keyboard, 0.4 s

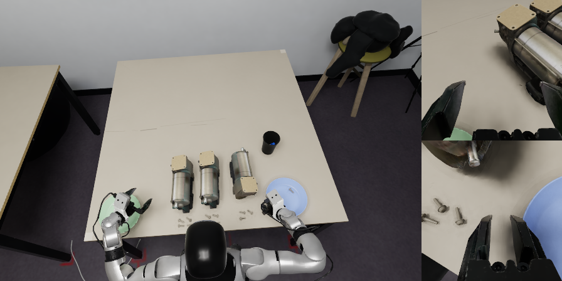R 217 1117 349, -36 73 57, 85 1 52, 20. L -301 1006 355, 49 35 80, 86 -2 -51, 81. Camera 1174, -2 85 52, 100 2 0

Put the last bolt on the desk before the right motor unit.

R> d49 r4 w19 e5 x1
